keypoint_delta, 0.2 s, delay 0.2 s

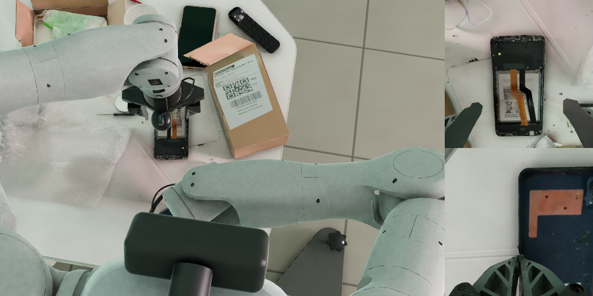R -35 1086 203, 0 100 0, -57 0 82, 1. L -108 1025 420, 0 100 0, -100 0 -3, 82. Camera 1105, 0 95 32, 100 0 0

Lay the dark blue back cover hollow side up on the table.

R500504500497500505502500498 L500500500500500500500500500
